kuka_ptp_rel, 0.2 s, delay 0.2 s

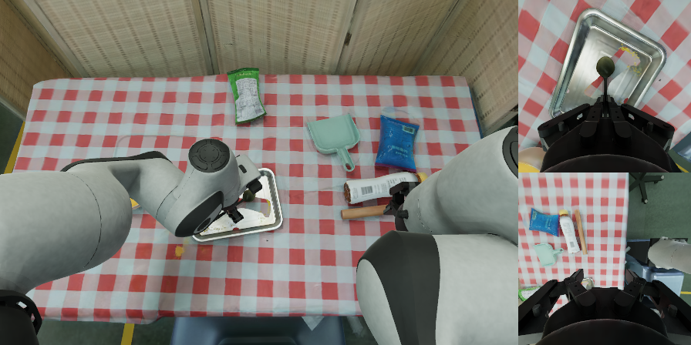R joints 0 -41 0 -153 -1 112 46, 332 -252 317, 0 -2 -100, -100 1 0, 85. L joints 5 23 -25 -136 22 154 -29, 459 56 36, -1 0 -100, -81 -58 1, 6. Camera 235 -37 861, 37 2 -93, 1 -100 -1

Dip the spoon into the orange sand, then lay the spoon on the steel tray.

L: PTP_REL {A1 -0.11, A2 0.12, A3 0.14, A4 0.01, A5 0.10, A6 0.14, A7 -0.07}
L: GRIP(0.1)
